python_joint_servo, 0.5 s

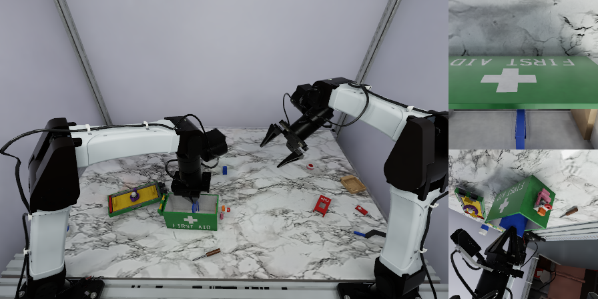R joints 22 113 107 -80 -47 71, 311 -144 216, -21 70 -68, -78 -54 -32, 77. L joints -54 116 100 -74 1 -52, 224 84 106, 0 0 -100, -4 -100 0, 3. Camera -175 -1 643, 76 0 -65, 1 -100 1
right.servo_j([0.387, 1.966, 1.869, -1.401, -0.824, 1.245])
right.gripper.move(0.077)
left.servo_j([-0.944, 2.028, 1.743, -1.292, 0.013, -0.903])
left.gripper.move(0.003)

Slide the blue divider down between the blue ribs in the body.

left.servo_j([-0.941, 2.033, 1.706, -1.248, 0.010, -0.897])
left.gripper.move(0.000)
